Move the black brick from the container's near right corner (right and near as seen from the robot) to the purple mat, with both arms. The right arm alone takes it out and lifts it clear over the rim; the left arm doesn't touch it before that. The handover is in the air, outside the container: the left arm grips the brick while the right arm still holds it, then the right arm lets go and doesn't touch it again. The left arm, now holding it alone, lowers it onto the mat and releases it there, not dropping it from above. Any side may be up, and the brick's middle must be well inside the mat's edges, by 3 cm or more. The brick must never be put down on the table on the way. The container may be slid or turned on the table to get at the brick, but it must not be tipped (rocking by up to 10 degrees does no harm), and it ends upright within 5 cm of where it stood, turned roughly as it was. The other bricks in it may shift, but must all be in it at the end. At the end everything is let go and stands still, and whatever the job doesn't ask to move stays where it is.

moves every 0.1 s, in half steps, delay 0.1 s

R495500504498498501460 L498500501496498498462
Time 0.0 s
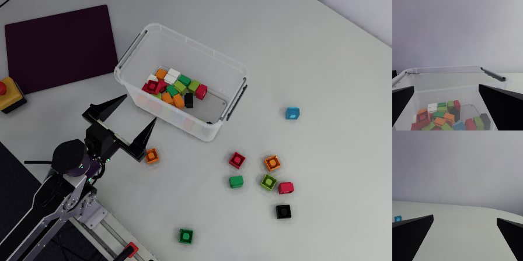C569 R583692241569499572572491431088 L472693338560502580580502440088

R492498507497498503460 L497500503492494497462
R485498513497494505474 L495502504486490493476
R477494520495490507494 L500502503482490492494
R469496525492488509500 L500502503475486490500
R462494530491486514500 L500502503471484488500
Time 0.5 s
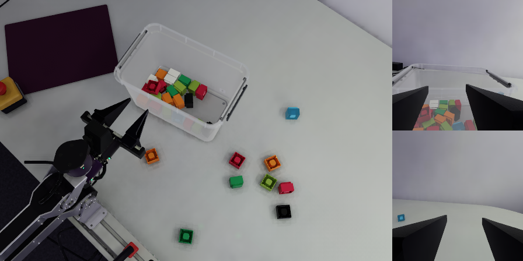C569 R581691243568503573573491432048 L471693340553506585585491448051

R453494538489482515500 L501502502468486488500
R450494543486480515500 L501502504468486488500
R444494546485478516500 L500500506470482489500
R444496546483478517500 L497502505468482491500
R443496547483478517500 L500502503468484491500
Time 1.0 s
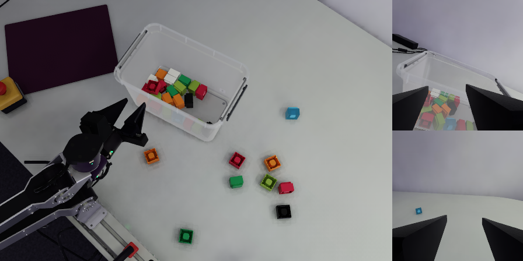C569 R572690250559517579580495441048 L469692341541522588589467467051

R444496546483480517500 L495500507470480489500
R446496544483480517500 L497500508470480489500
R446496544482480516500 L494500508470480489500
R449496542483482514500 L492500509468480491500
R447496543485482516500 L492500509470478489500
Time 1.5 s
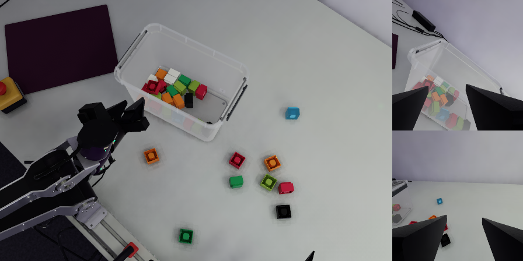C569 R560688259544533583588502452048 L468692343531542586586450493051

R447496543483482517500 L492498509470478489500
R449496542482482516500 L492500509470480489500
R449494542483484514500 L491498511468478488500
R450494540485484516500 L489500512468476488500
R449496542485482516500 L489500512468478488500
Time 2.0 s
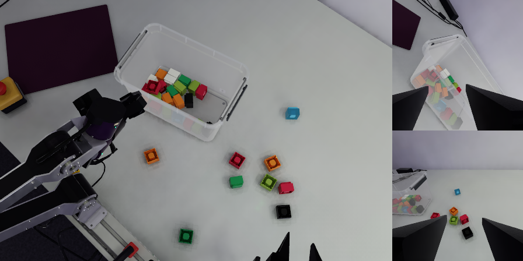C569 R548686268527548583593510464048 L467691344523560577578442522051

R452496542485484516500 L491500511468478488500
R452496542485486516500 L488498510468476488500
R450496540485486516500 L488498510468476488500
R452498539485484516500 L489500512468476488500
R456498535485486513500 L489500512471478488500
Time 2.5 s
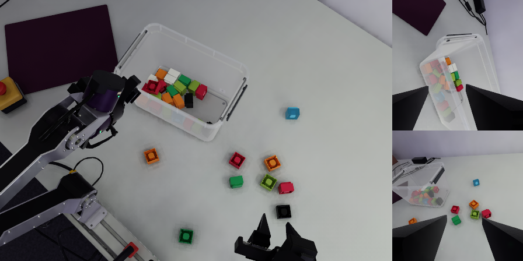C569 R537684277509559580595519475048 L465691346520576562565442550051

R473500526489492509500 L491502511481484493500
R476500521491492508500 L489500509482484494500
R476500518491492508500 L491502505479486491500
R479498518492494507500 L492500507481486493500
R485498513495496504500 L492502507489488496500
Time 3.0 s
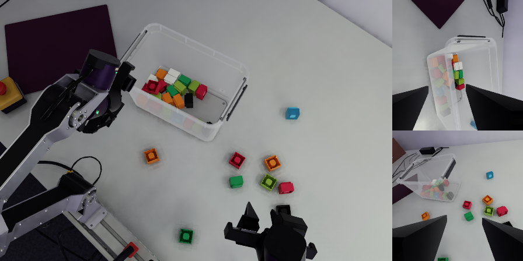C569 R530684282498565576595525481048 L464691348520584550554448566051

R488502510495496504500 L494502505489492496500
R485500510495496507500 L495502504488492495500
R485500510495496507500 L494500505488490495500
R489500509495498504500 L495502504489490496500
R489500509495498504500 L495502504489492496500
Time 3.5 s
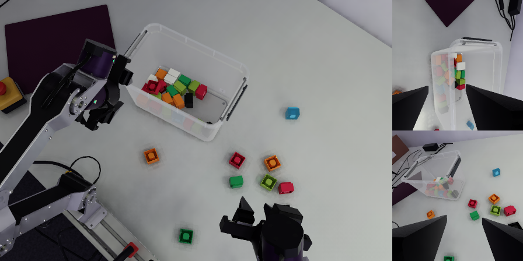C569 R527683284494567574595527483048 L463690348520588544547452574051

R487498509495496504500 L495502504489492496500
R490500506 L494502502493494498500
R495500504 L496502501
R496502501
hold
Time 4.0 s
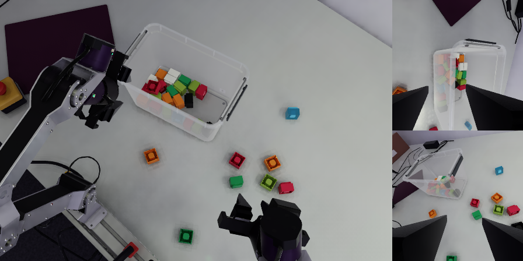C569 R526683286492568572594529484048 L462691349521589540543455578051

hold
hold
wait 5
L502508509
L504516517
L508530530
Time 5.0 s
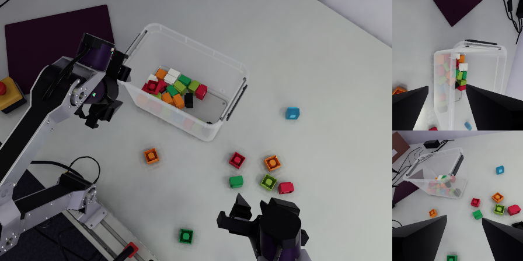C569 R526683286491569572594529484048 L462691350521589540543455578051

L509544537
L509548532
L508548525496500501500
L507540518
L506536513
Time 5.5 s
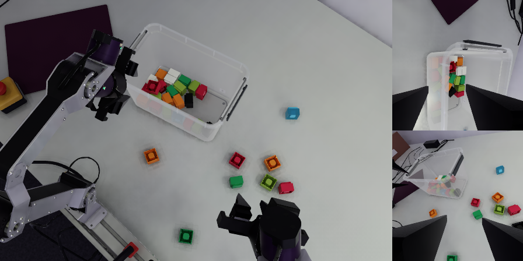C569 R526683286491569572594529484048 L465699357521589540542455579051

L504522507498500501460
L501512502500502500460
L501504502500502500464
L500502500500500500483
L500500500501500502491
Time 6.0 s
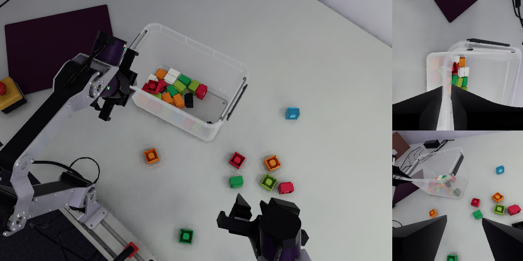C569 R526683286491569572594529484048 L465703358521590539542456579010

L500500500501500502491
L500500500500500500491
L500498503502504499491
L497500505501508502491
L495498510500514500491
L493498514500520500491
L490496519500524500491
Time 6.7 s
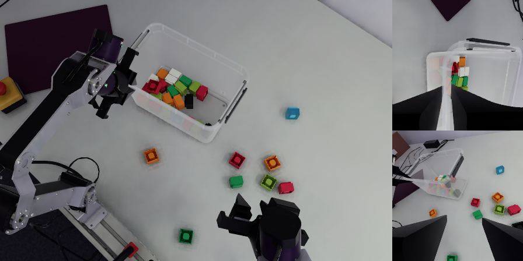C569 R526683286491569572594529484048 L465703359524590537548456576010

L490496522502528499492
L491496526502532499492
L494496527502532499492
R492500507498498504500 L498496528502532499492
R485500513495496507500 L502496527502532499492
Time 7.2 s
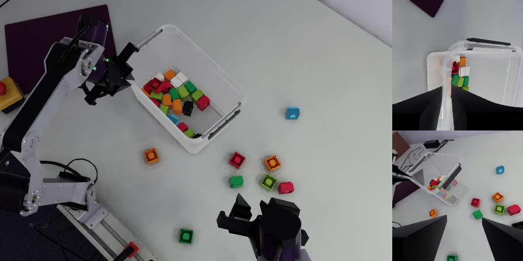C569 R525683286491569572594529484048 L464703362533590528568457560010

R471500525489490509500 L508496525502532499492
R459500535486486512500 L514496522502534499492
R450502546483484514500 L520496517502534499492
R444504551480482517500 L525498513500532497492
R459506541484488512500 L518498508500522497492
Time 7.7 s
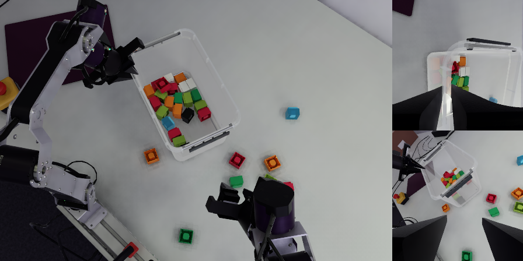C569 R516682292475573563592539491048 L467703366540590518582457538010

R460508543484488512500 L524496500500522497492
R449506545480484517500 L534496494502528499492
R457504542485486513500 L533496492502526499492
R456508544484486512500 L537496481500526497492
R447506546482482516500 L541496467500528497492
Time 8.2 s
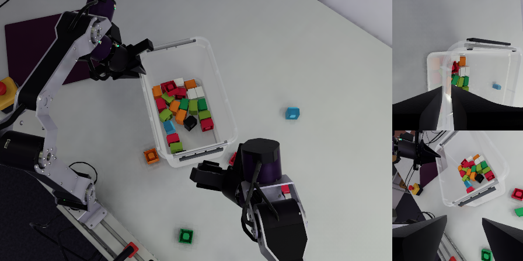C569 R505681301459577549587549496048 L472703365542590510587457522010

R456506544486486512500 L536496469500524497492
R457516545485486510500 L534498463500520497492
R453518541482482513500 L530498458502518499492
R459516538488486510500 L526496459502518499492
R473532526490490504500 L518498469502514499492
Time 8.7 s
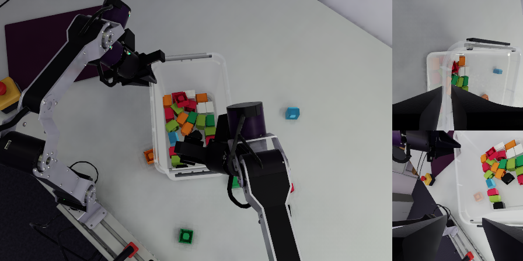C569 R494681309444576533580560500048 L479703358544590503589456508010

R481538514492492499500 L512498477502510499492
R485536507493494498500 L510498481502508499492
R488530505496494498500 L510498484502508499492
R490524504 L507498486502506499492
R494514502 L505498488
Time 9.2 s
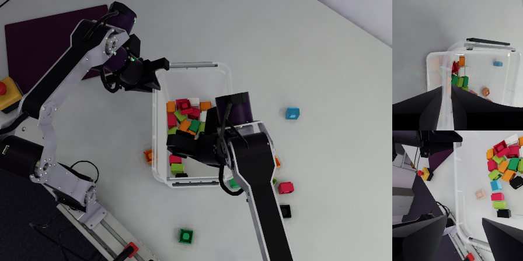C569 R490688312442577525580560500048 L480703354544590501590456503010

R496512501499498498500 L503498492
R497514500 L503498495
R497520500497498497500 L503498495
R496520498 L503498495
R496518498 L503498495
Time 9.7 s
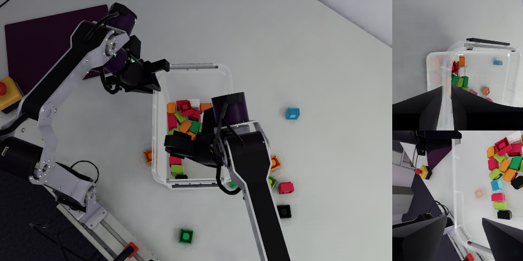C569 R488690312442578524580560500048 L481703353544590501590456503010

R499512498 L503498495
R501506502 L503498495
R501504502 L503498497
R501504502
R503504500
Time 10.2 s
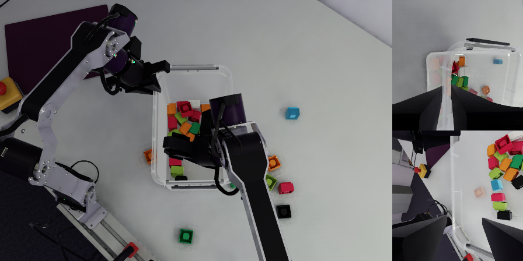C569 R488692311442578523580559500048 L481703353544590501590456502010

hold
hold
hold
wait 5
R500510500499496496514
R500520500496494493514
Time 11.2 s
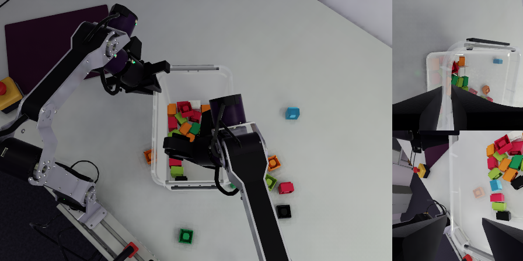C569 R488693311443579523581559501051 L481703353544590500590456502010

R496540498491492487508
R493558498489490481500
R492574494481488482500
R491582492478486484500
R493576492481488487500
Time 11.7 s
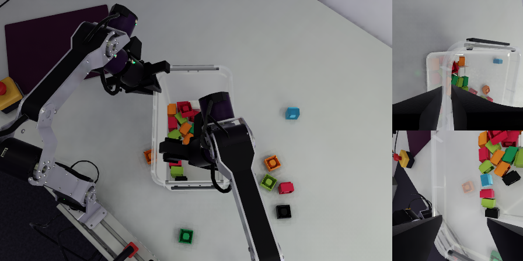C569 R488703310452587512588548503062 L481703353544590500590456502010

R493578492479490491500
R496580490476488494500
R498570491480490496500
R498566494480494496500
R496562493482494497500
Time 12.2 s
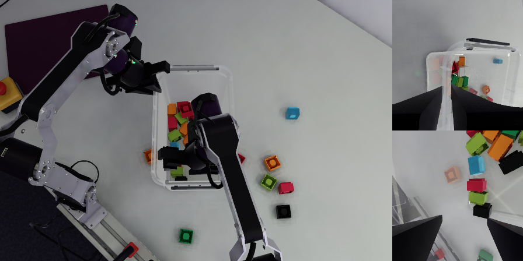C569 R488720308458590494590542505062 L481703353545590500590455501010

R496540498489496499500
R496540495492496499500
R496538495493496501500
R497528497493496501500
R497528497494498502492
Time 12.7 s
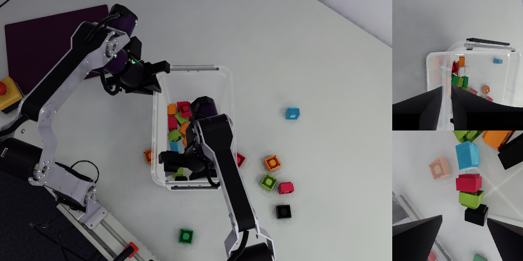C569 R488729307459590485591542505062 L481703353545590500590455501010

R496526498495500504492
R497522497495498504495
R499520496
R497520497
R497516497497500503500
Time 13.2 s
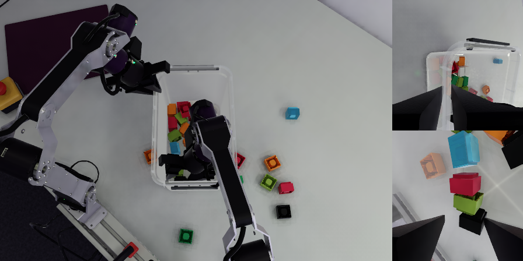C569 R487734307458589482590543505054 L481703353545590500590455501010

R497516497495500504500
R497516497
R499514498
R499506498
hold
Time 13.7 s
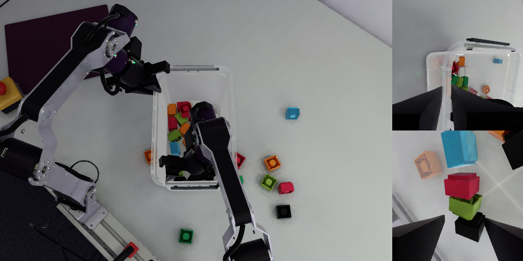C569 R487737306457588481589544505054 L481703353545590500590455501010

hold
hold
hold
R498500501498500501460
R498500501498500501460
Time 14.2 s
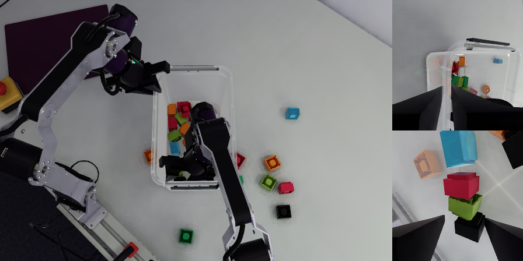C569 R487737306457588481589545505047 L481703353545590500590455501010

R500502500500500500460
R500502500500500500462
R500500500500500500463
R500500500500500500463
R498486501501502502490
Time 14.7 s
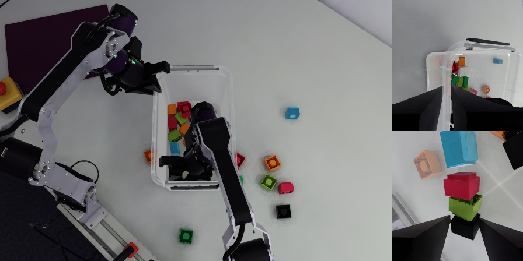C569 R486737306456588480589545504038 L481703353545590500590455501010

R497472503504502505490
R495448507508506506490
R495426512511508506490
R498408515517512507490
R499402514522514507490
R503384513529518509490
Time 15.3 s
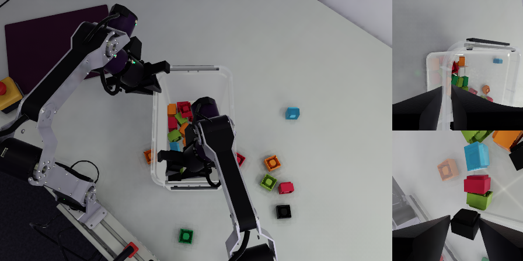C569 R485726308452587489587549503038 L481703353545590500590455501010

R506370513533520511490
R515360511534520515490
R522358510534522521490
R528376508528520520490
R529392506524518519490
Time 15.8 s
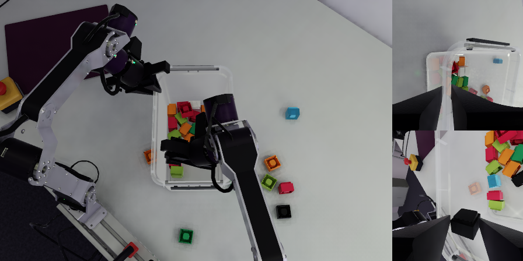C569 R487699312442579518581559502038 L481703353545590500590455501010

R524420503517514514490
R517442501511510509490
R510468499505506506490
R506486500
R504496499
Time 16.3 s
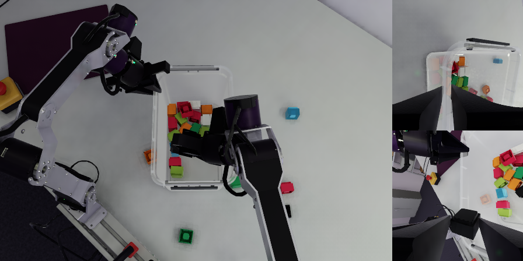C569 R491685313437571531575566503038 L481703353545590500590455501010

R502496499
R502494499
R502494499
R503494500
R503494500
R503494500
R500494500
R501494502
R500496500
R502496499
R502496499 L495498512500496500492
R500496500 L488496523500492500492
R501496502 L476494545500484500492
R501496502 L466494561500476500492
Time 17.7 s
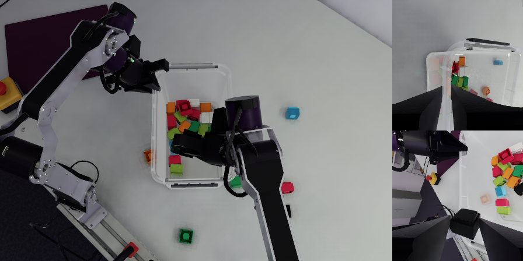C569 R491685313437571531575566502038 L480703355544590501590456503010

L456496559500466500491
L451496550500460500492
L454496529500458500491
L458496513503458500491
L465496496503460500492
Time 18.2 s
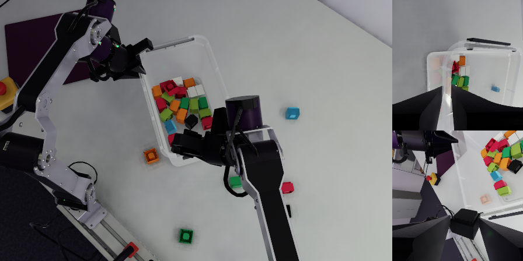C569 R491685313437571531575566502038 L470703366541590513585456530010

L471494488503460500492
L480494483503462500492
L484494479503462500492
L492494475503462500492
L498496473503462500492
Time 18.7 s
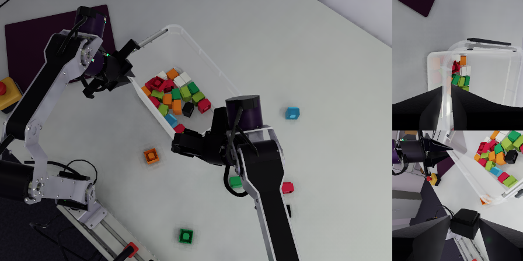C569 R491685313437571531575566502038 L464703363534590526569457558010

R501498504 L506496471504464502492
R504494510504500502490 L512496471504466502492
R506490519508500506490 L515496474504474499492
R510492526509500508490 L514496477504478499492
R513488536512502511490 L511496485503482500492
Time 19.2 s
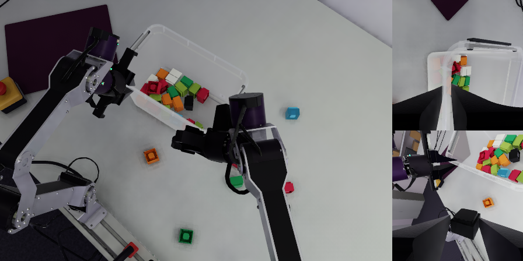C569 R491682315435568534573568504038 L464703358523590536548457577010

R517486544515502514490 L509496489503488500492
R519482550517502517490 L506498495503496500540
R522480555517504517490 L504498499503500500540
R523480560519504515490 L496486495501500502540
R523480560520502517490 L492474491501500502520
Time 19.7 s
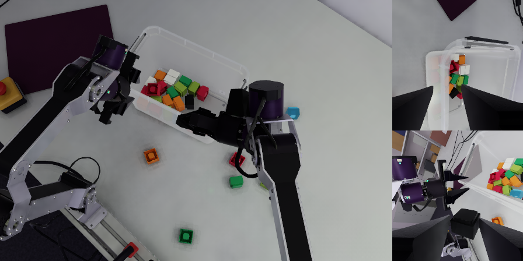C569 R495676325427553543563576514038 L466703356521590539543456579045

R520484554517502517490 L494452481500502497507
R521488548515504514490 L496434474499504496500
R513498531509502508490 L498448483
R510498523505500506490 L516450488498508489500
R507496523507500508490 L534448484490516479500
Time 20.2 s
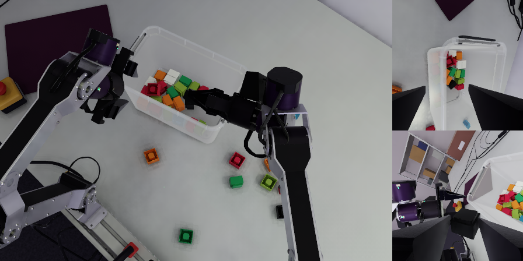C569 R499670335422538550554581523038 L466692351525590537543456578058

R506496522507502505490 L528456489493514485500
R506502516504502505490 L530458495491512484500
R503500513504500505490 L542456487487518479500
R504502510 L530468495491512487500
R502506506 L529466496491514487500
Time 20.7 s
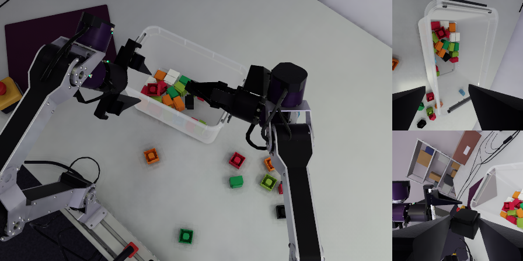C569 R500668339421532552551582527038 L476680347545586525546454575058

R500506503 L540458489486520481500
R500504503 L529470496490512485500
L528472499490510488500
L532472494488514486500
R500504500 L533470495491514487500
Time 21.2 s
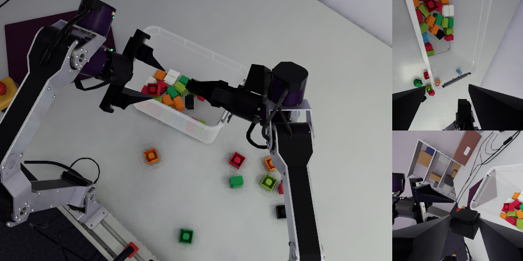C569 R500668339421531552550582527038 L484671344560579511549453573058

R500504500 L518486500495508494500
R500504500 L514488498495506494500
R500504500 L516488497493508492500
R500504500 L516488497495508494500
R500504500 L513492499495506497500
